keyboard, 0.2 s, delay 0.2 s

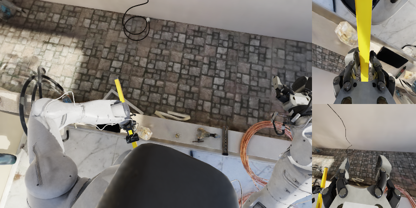R 440 577 238, 0 22 98, 100 9 -2, 78. L -157 1123 137, 12 97 -23, -95 4 -30, 26. Camera 1214, 0 97 25, 100 0 0

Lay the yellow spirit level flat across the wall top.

R> a22 f8 w9 q2 j3 x2 L> d9 r5 w6 i1 q5 l1 x26
